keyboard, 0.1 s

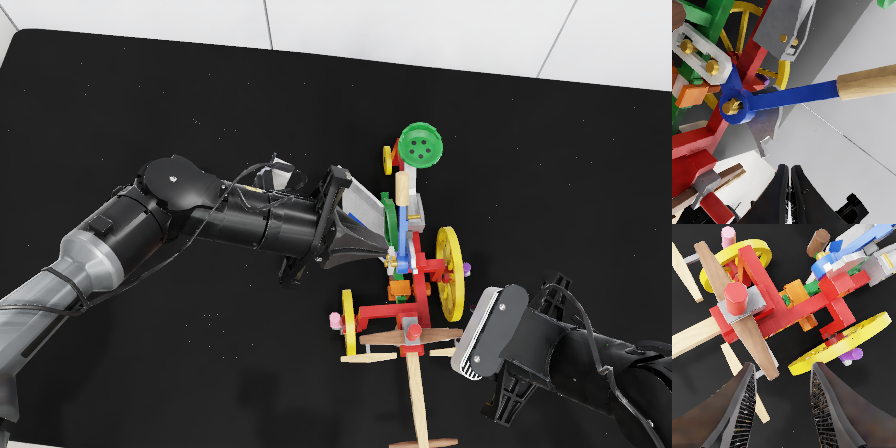R 142 625 131, -43 81 40, 44 -20 88, 28. L 39 617 218, 89 45 -3, 40 -75 53, 0. Camera 800, 0 93 36, 100 0 0

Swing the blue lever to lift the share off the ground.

R> a5 r1 s2 k1 e2 j2 L> a2 r1 w5 i4 e1
